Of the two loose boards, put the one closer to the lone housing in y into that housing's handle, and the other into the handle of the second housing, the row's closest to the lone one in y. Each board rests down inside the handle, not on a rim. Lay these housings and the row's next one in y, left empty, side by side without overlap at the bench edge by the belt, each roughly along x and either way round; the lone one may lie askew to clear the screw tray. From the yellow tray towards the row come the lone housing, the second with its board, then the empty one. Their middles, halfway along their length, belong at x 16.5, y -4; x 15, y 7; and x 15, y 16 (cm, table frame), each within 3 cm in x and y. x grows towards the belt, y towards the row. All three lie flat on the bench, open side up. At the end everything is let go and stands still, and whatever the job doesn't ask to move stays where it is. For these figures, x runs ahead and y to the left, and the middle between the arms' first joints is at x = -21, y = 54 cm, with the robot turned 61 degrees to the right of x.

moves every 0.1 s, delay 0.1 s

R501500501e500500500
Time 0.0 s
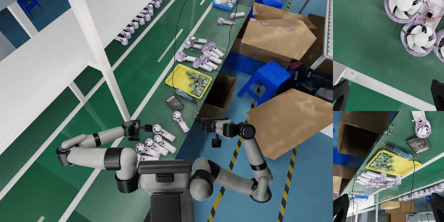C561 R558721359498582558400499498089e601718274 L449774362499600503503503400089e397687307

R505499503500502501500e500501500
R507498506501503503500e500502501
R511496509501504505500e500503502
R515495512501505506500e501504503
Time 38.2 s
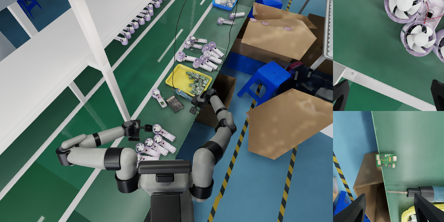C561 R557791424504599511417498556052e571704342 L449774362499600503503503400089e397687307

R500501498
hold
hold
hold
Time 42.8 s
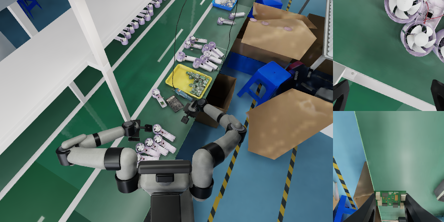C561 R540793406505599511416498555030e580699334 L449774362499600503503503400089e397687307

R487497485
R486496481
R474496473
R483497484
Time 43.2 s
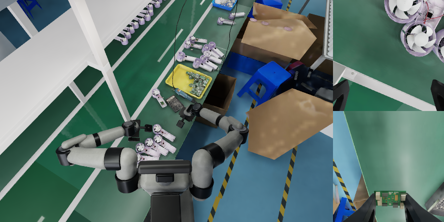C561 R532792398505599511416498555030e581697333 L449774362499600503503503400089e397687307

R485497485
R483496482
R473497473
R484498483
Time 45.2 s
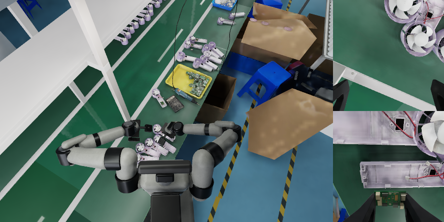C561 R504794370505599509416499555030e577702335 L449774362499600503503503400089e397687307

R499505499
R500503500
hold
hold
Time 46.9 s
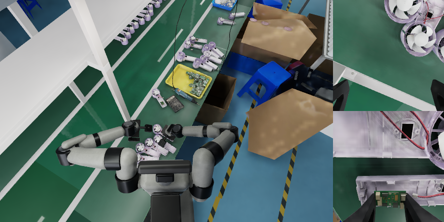C561 R505802370506599510417500556030e575707336 L449774362499600503503503400089e397687307

R499506499
R498505499
R498503499
R498501499
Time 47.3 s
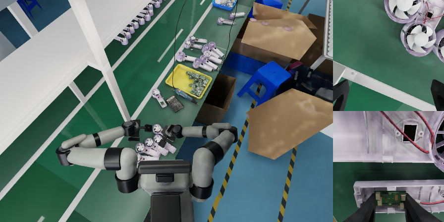C561 R505805370506599510417500556030e574708336 L449774362499600503503503400089e397687307

hold
hold
hold
hold
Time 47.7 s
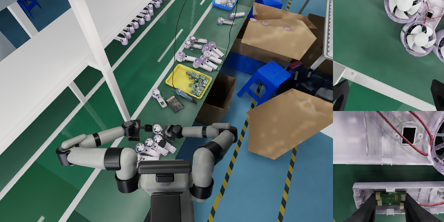C561 R504805370506599510417499555030e574709336 L449774362499600503503503400089e397687307

hold
R500500500500499500514
R500500500500499500513
R500500500500500500508
hold
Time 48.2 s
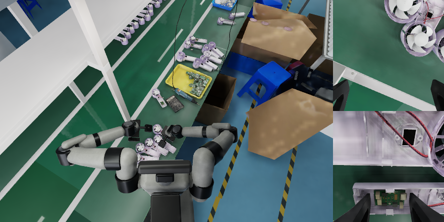C561 R504805370505599509416499555042e574708336 L449774362499600503503503400089e397687307

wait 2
R500485500
R500471500
R508464503
R519467507
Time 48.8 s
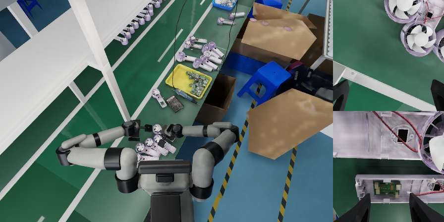C561 R503798370504599510415498553042e576705335 L449774362499600503503503400089e397687307

R524471508 Le504491502
R527478508 L509502501500503501500e508493510
R531484510 L519502506502506501500
R536487512 L526503507502508501500
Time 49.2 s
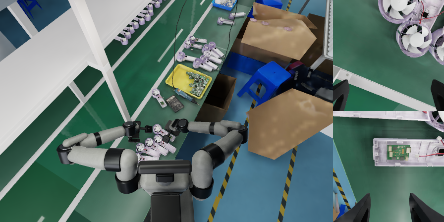C561 R512788373505599510415499553042e581696331 L451775362498600501501501400089e398686309

R522490508 L514505501500505501500
R523491509 L518506502500506501489
R526489510 L527508503499509502489
R535486515 L538510502498512502495e523506532
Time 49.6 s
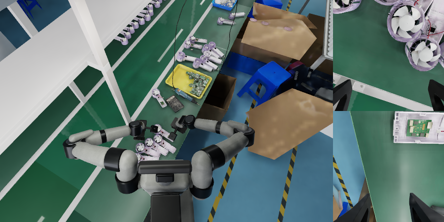C561 R522785376505599509415499553042e586691327 L459777364498600504492504400080e401689315

R525490511 L524506501499508502500e517500521
R522490509499501501500 L523504503501508502493
R524488509 L528508503500509502492
R534486515 L536511502499512502500
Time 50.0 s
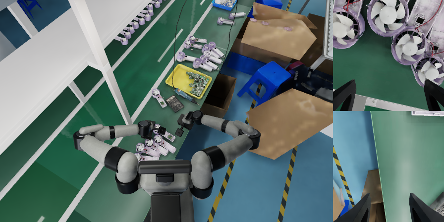C561 R532781381505600509415500552042e589687323 L471780366496600504479503402072e408692325

R525490510 L523506501500508502500
R521490508 L523506501500508502493
R525489510 L528509503500510503493
R533485515 L535510502499512503500
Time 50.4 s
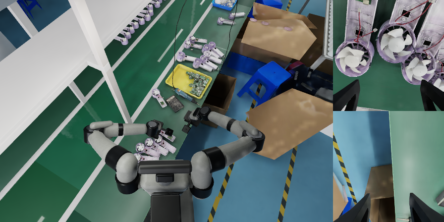C561 R542778385505600508415500553042e591684320 L482783368495600505468503405064e416695332

R524489510 L524506499499509502500
R520490508 L521506501500508502493
R524488510 L523510503500509503493
R530486514 L528510502500511502500
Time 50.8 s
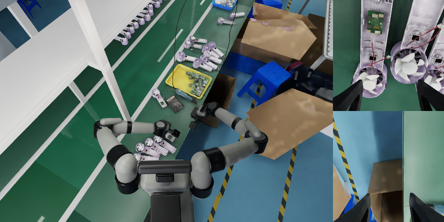C561 R553774389505600508415500553042e592682318 L493785369494600506457502410057e425698338

R522490508 L520506498499508502500
R515493506 L509510497499504502500
R514493506 L503513499499503502500
R515492508 L503514499499503502500
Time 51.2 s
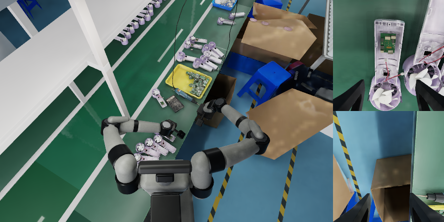C561 R562770393506599509415500553042e592680317 L501787371493600506449502414055e432700342

R510493505 L502513497
R508495504 L502511496
R507495504 L501509497
R506496503 L501508498500502501500
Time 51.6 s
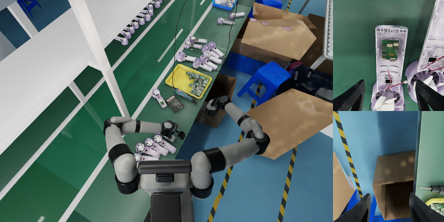C561 R567768395506599509416500553042e592680317 L502791371492600506448501414055e434702343

R504497502 L500508498
R504497502499501501500 L500508497
R504496502 L500507497
R505496503 L500507498
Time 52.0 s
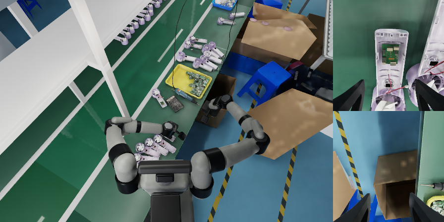C561 R569767396505599509416500554042e592680317 L503792371492600506448501415055e434704343

R502498501 L499506499
L498505498
L499504498
L499504498
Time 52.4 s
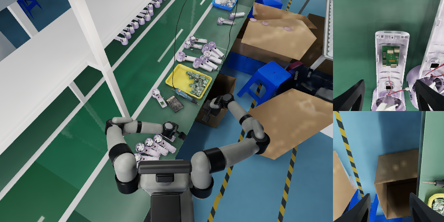C561 R571767397505599509416500554042e592680317 L503793371492600505448500415055e435704343

L499503498
L498503498
L499502500
hold
hold
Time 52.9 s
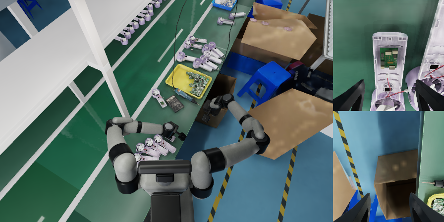C561 R570766397505600508416499555042e592680317 L503794370491599505447500415055e435704343

hold
hold
L501508500500502500500
L502516500
L501513500500502500500
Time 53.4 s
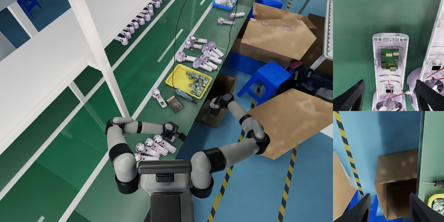C561 R570766397505600508416500555042e592680317 L503796371491599506446500416055e436705343

L501512498
L501511500
L500512500
L501510498
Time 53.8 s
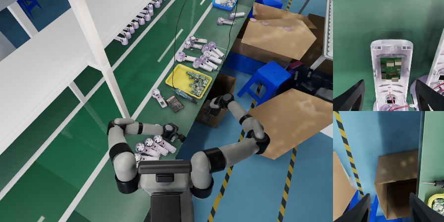C561 R570766397505600508416500555042e592680317 L503801371491599506444500417055e437708343

L501507500
L500507499
L500507500
L500507499
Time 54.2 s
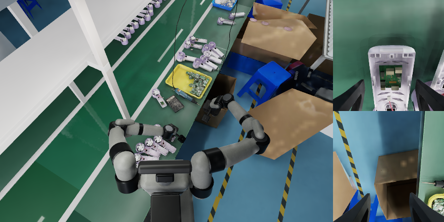C561 R570766397505600508416500555042e592680317 L503804370491599506444500417055e437710343

L501506499
L501504499
L501502499
L500501500
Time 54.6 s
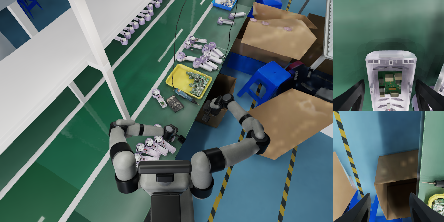C561 R570766397505600508416500555042e592680317 L503805370491599506444500417055e438711343

hold
hold
L500501500500500500477
L500501500500500500477
L500501500500500500489
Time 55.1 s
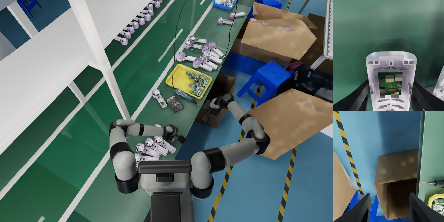C561 R570766397505600508416500555042e592680317 L503805370491599506444500417041e438711343

L500501500500500500493
L500500500500500500493
L500500500500500500493
L500486500
L500472501
L493466518500499500490
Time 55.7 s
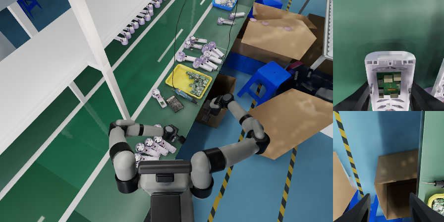C561 R570766397505600508416500555042e592680317 L504803369493600506443501418040e437710343

L483468536500496502490
L479480543501495502490
L482492538500496501490
L484499533498497501490
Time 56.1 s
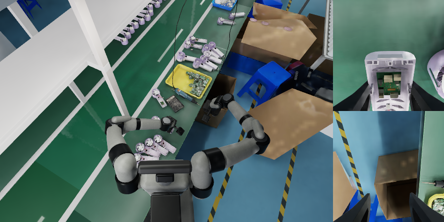C561 R570766397505600508416500555042e592680317 L500794383492599508445502417040e435703343

L490499519498497501490
L491499519
L492499525499498499490
L487498534499496500490
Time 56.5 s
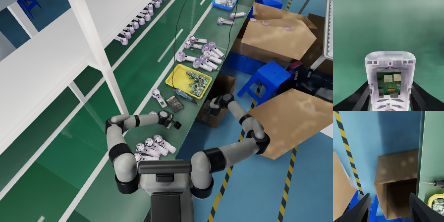C561 R570766397505600508416500555042e592680317 L495795393491599507447501415040e435703344

L492498520
L495498518
L495498525499499499490
L488497536500497500490
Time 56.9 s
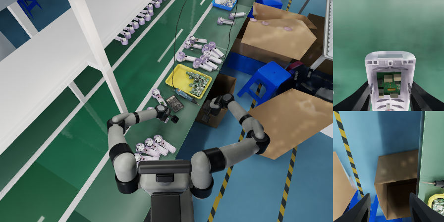C561 R570766397505600508416500555042e592680317 L491795403491599506449501414040e437704345

L492498521
L496500517499499500490
L497502523499499499490
L491501528499497500490
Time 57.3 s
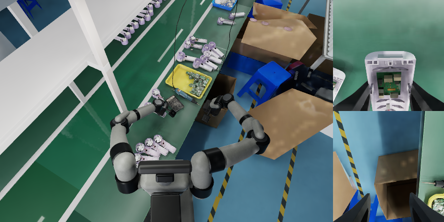C561 R570766397505600508416500555042e592680317 L487795414491599506451501413040e441706346

L495501516
L502508505
L506512502
L502513502
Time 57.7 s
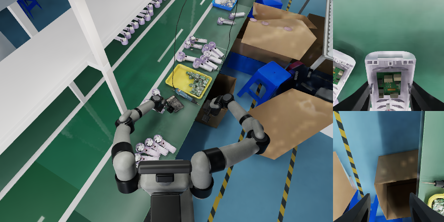C561 R570766397505600508416500555042e592680317 L484798421490599505452500412040e447708348

L501510502
L503507504
L504502503
L504501502
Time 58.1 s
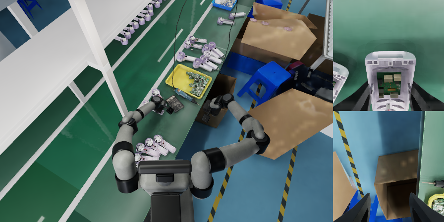C561 R570766397505600508416500555042e592680317 L483803421489599504453499412040e450711348

L502502502
L503503502
L503503501
L503503502
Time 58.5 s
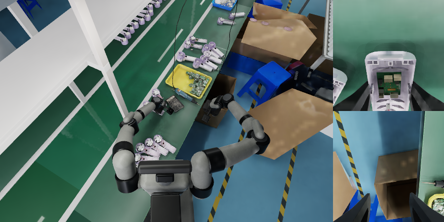C561 R570766397505600508416500555042e592680317 L483805421489599504452499412040e451712348

L503502502
L503500502501499499516
L503498501501499499516
L503498501500499499511
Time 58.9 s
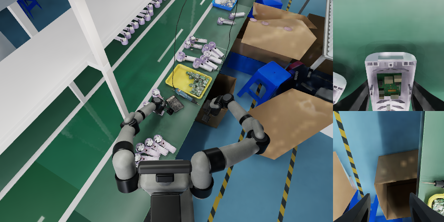C561 R570766397505600508416500555042e592680317 L483806422490599505452499412048e452713348

L501497502
L501498501
L501498501
hold
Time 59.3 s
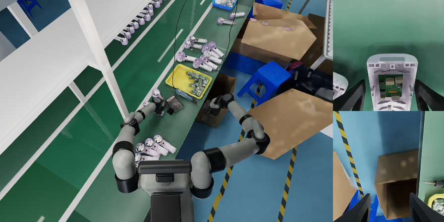C561 R570766397505600508416500555042e592680317 L484806422490599505453499412053e452713348

hold
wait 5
L499486500
L500471500
L500460489501501501500
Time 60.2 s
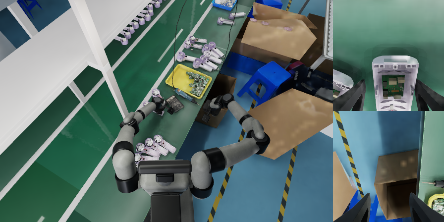C561 R570766397505600508416500555042e592680317 L486803422492600505453500412053e450711348

L499459477
L499477468500502502505
L499492468500502502505
L501501465
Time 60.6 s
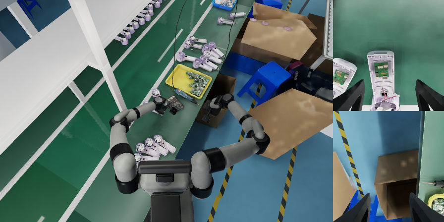C561 R570766397505600508416500555042e592680317 L489789412492599507450502413056e440703346

L500502476
L502499479500501500500
L503498474
L507499465500502501500
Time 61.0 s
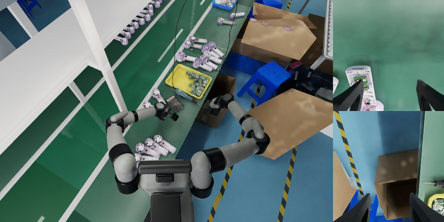C561 R570766397505600508416500555042e592680317 L492790401492600505450500414057e435701344

L503501476
L501499479501501500506
L502499474501501500506
L507501463
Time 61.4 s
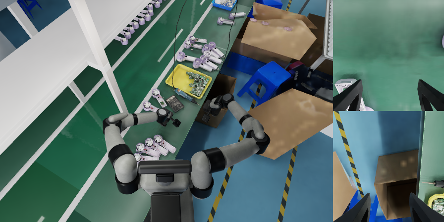C561 R570766397505600508416500555042e592680317 L495789390492599506447500415061e433700343

L504500477500501501500
L502499478501502501500
L503499473
L509500463500503500500
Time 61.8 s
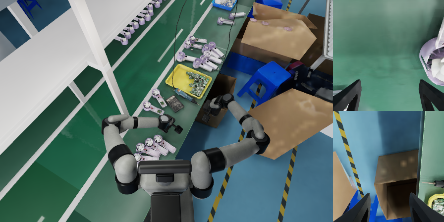C561 R570766397505600508416500555042e592680317 L498789378491599506446500416063e432699342

L505500478
L506499478500502500505
L507499471501502500505
L511500461500503500500
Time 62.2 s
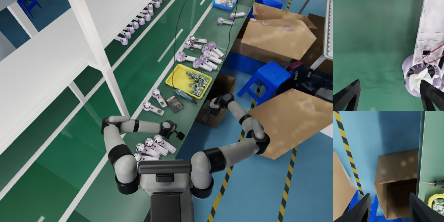C561 R570766397505600508416500555042e592680317 L501789368491599506444500417066e432699342

L508500476
L507500478500502500500
L505501474
L508501470499503500500
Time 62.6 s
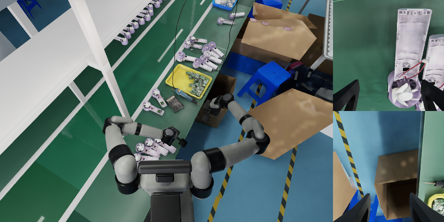C561 R570766397505600508416500555042e592680317 L504788357491599506443500418067e434700343

L508500478
L503506485
L501510488
L501511491
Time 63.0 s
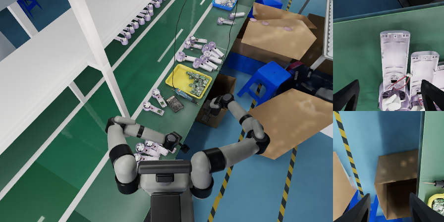C561 R570766397505600508416500555042e592680317 L507789350492599506441500419067e437701343

L500510494
L500508495501501500500
L499508495
L500507496
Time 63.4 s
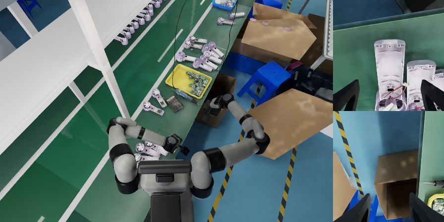C561 R570766397505600508416500555042e592680317 L507792347492600506440499420067e438704343

L500507496
L500507496
L499506496
L499503498
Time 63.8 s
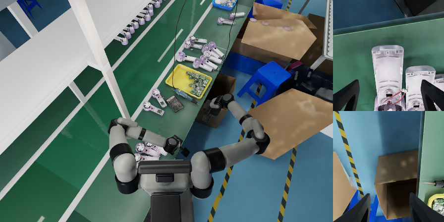C561 R570766397505600508416500555042e592680317 L508793346492600506440500420067e439706343

L498502499
L498502499
L499502499
L498502499
L499502499
hold
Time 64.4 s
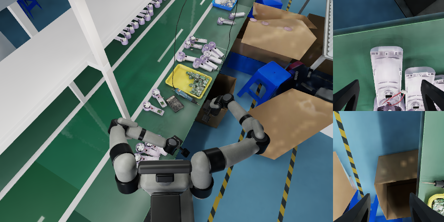C561 R570766397505600508416500555042e592680317 L508794346492599506440500420067e439706343

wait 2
L503508500
L505515500500498500500
L505512499
L504509498
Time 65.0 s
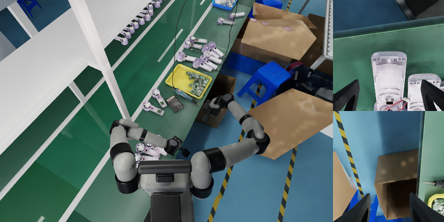C561 R570766397505600508416500555042e592680317 L508798346491599506441500419067e440709343

L502510500
L501511499
L501509498
L503507499
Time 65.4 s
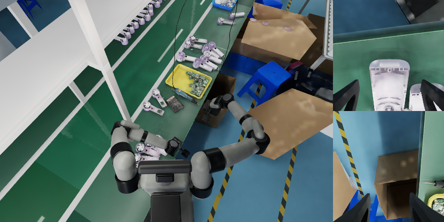C561 R570766397505600508416500555042e592680317 L508802346491599506442500418067e441712343

L502506498
L502506499
L503506499
L502506499
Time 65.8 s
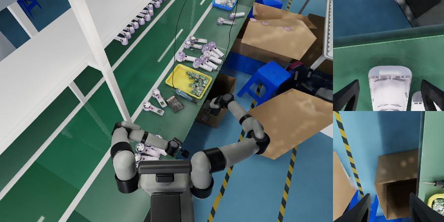C561 R570766397505600508416500555042e592680317 L508804346491599506442500418067e441714343

L502503498
L502501498
L502500499
L502500499
